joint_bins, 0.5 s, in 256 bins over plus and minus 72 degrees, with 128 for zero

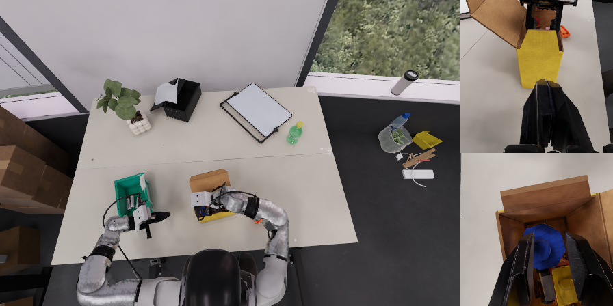R joints -86 -28 61 1 43 61 46, 268 65 108, -5 52 -85, 100 7 -1, 28. L joints -4 102 -28 0 -79 -27 -65, 231 189 155, 26 -87 -42, -96 -29 1, 0. Camera 69 -32 1002, 43 -1 -90, -2 -100 0

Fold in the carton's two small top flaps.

115 102 124 126 129 121 155 85 128 128 128 128 128 128 128 0
